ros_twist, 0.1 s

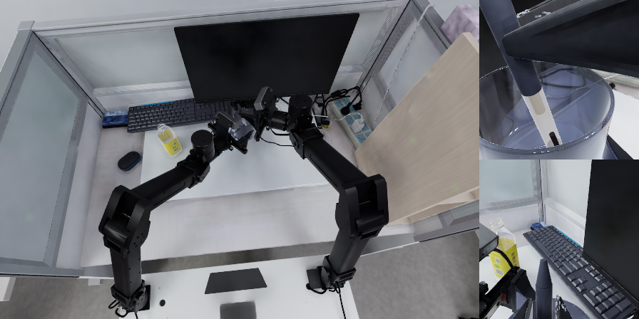R 492 -78 264, 46 88 -14, 88 -47 -2, 16. L 488 -75 195, 66 -74 -12, -74 -67 1, 74. Camera 10 -31 881, 45 -3 -89, -10 -99 -2

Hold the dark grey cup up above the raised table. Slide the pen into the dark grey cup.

right_twist: {linear: {x: 0.000, y: 0.000, z: -0.004}, angular: {x: -0.03, y: -0.01, z: 0.03}}
right_gripper: {position: 0.034}
left_twist: {linear: {x: 0.000, y: 0.000, z: 0.000}, angular: {x: 0.00, y: 0.00, z: 0.00}}
left_gripper: {position: 0.060}
